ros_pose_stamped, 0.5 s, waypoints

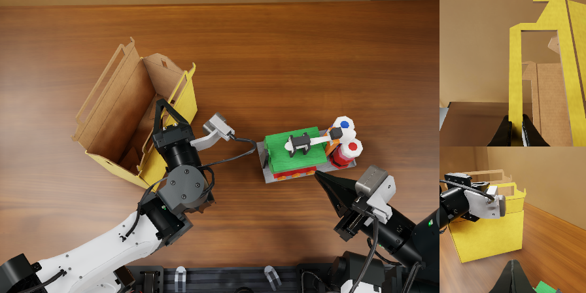R 163 -141 338, 69 70 -17, 72 -70 2, 0. L 309 122 291, 94 34 2, 3 -2 -100, 9. Camera 28 21 917, 31 0 -95, -1 -100 0
right_pose: {position: {x: 0.1629, y: -0.1412, z: 0.3380}, orientation: {x: -0.701, y: -0.302, z: -0.598, w: 0.245}}
right_gripper: {position: 0.0000}
left_pose: {position: {x: 0.3094, y: 0.1223, z: 0.2914}, orientation: {x: -0.578, y: 0.396, z: -0.418, w: 0.578}}
left_gripper: {position: 0.0094}

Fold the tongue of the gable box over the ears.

right_pose: {position: {x: 0.1627, y: -0.1411, z: 0.3380}, orientation: {x: -0.701, y: -0.302, z: -0.598, w: 0.245}}
left_pose: {position: {x: 0.3076, y: 0.1219, z: 0.2853}, orientation: {x: -0.575, y: 0.402, z: -0.412, w: 0.581}}
left_gripper: {position: 0.0000}
